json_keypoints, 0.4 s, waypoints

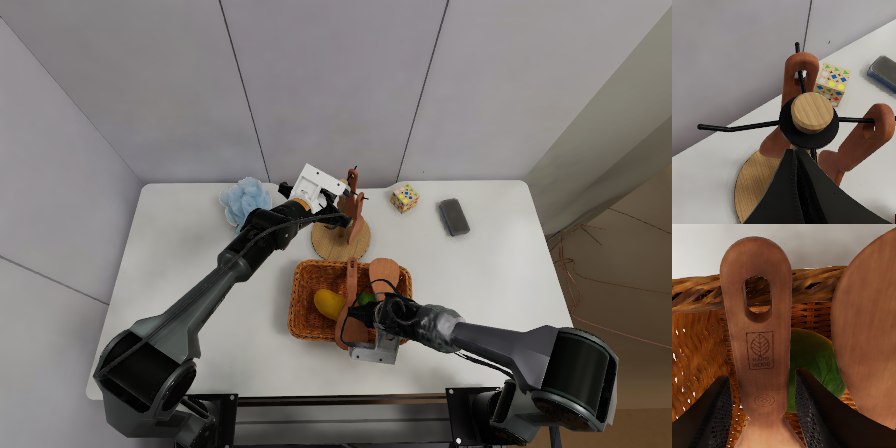R 196 -88 102, 21 -4 -98, 14 99 -2, 35. L 425 28 266, 66 -45 -60, -55 -83 2, 0. Camera 20 33 915, 46 -2 -89, -3 -100 1
{"right": {"points": [171.1, -82.5, 218.9, 192.2, -114.8, 102.0, 199.8, -60.8, 101.2]}, "left": {"points": [345.9, 81.9, 339.0, 419.4, 19.6, 266.7, 430.4, 36.3, 266.3]}}

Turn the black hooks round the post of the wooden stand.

{"right": {"points": [171.1, -82.4, 218.9, 192.2, -114.6, 102.1, 199.8, -60.8, 101.3]}, "left": {"points": [318.9, 39.7, 330.3, 395.5, -13.3, 254.1, 405.1, 4.3, 254.1]}}
